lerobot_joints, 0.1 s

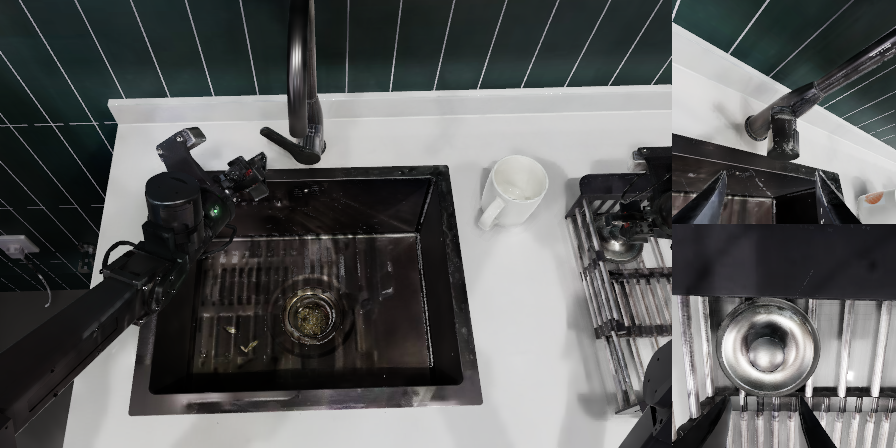R joints -28 123 117 -72 -7 -26, 429 -492 83, 22 1 -97, 0 -100 -1, 41. L joints -24 105 74 13 1 -44, 521 81 147, 86 -39 -34, -7 -73 68, 55. Camera 67 -28 829, 46 -2 -89, -4 -100 0
{"right_j1.pos": -28.2, "right_j2.pos": 122.6, "right_j3.pos": 117.3, "right_j4.pos": -72.3, "right_j5.pos": -7.5, "right_j6.pos": -25.9, "right_grip.pos": 46, "left_j1.pos": -23.9, "left_j2.pos": 104.9, "left_j3.pos": 73.8, "left_j4.pos": 13.4, "left_j5.pos": 0.9, "left_j6.pos": -43.9, "left_grip.pos": 63}

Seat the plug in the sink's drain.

{"right_j1.pos": -27.7, "right_j2.pos": 124.7, "right_j3.pos": 120.1, "right_j4.pos": -73.7, "right_j5.pos": -7.6, "right_j6.pos": -26.9, "right_grip.pos": 47, "left_j1.pos": -23.9, "left_j2.pos": 104.9, "left_j3.pos": 73.8, "left_j4.pos": 13.4, "left_j5.pos": 0.9, "left_j6.pos": -43.9, "left_grip.pos": 63}
